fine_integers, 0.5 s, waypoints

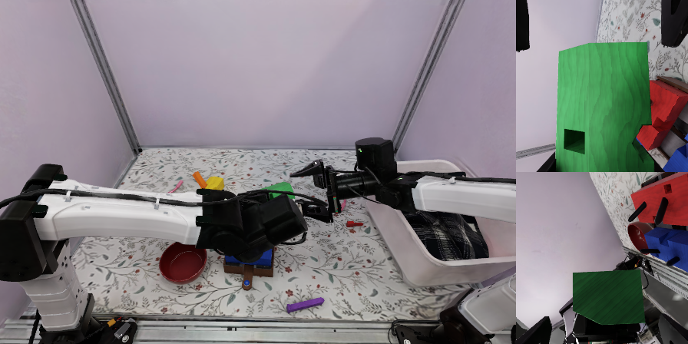R 246 -79 230, 2 97 -24, -46 -21 -86, 93. L 221 13 217, 88 -11 -45, -47 -19 -86, 60. Camera -172 9 649, 77 2 -64, 2 -100 -1
24597,-7918,22950,-17720,4450,3230,9348,22071,1344,21725,-17055,14964,-11507,6017

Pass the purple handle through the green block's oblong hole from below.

24448,-7806,22961,-17610,4268,3283,9460,22031,1657,22102,-16972,14748,-11643,1876
